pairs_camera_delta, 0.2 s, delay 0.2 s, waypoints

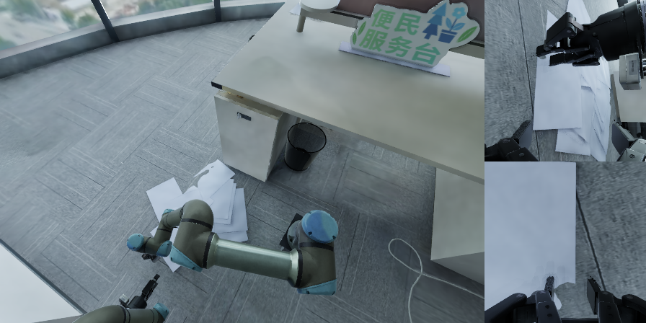R -497 535 1247, 1 52 85, -74 58 -34, 41. L -444 614 1095, 34 -45 83, 35 -75 -55, 88. Camera 1365, 0 -52 -85

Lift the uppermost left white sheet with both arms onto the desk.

R: position x=+1 y=+4 z=+6 rotation rx=-0.1 ry=-0.1 rz=+0.2 grip=-1 | L: position x=+0 y=+1 z=+0 rotation rx=-0.3 ry=+0.1 rz=-0.4
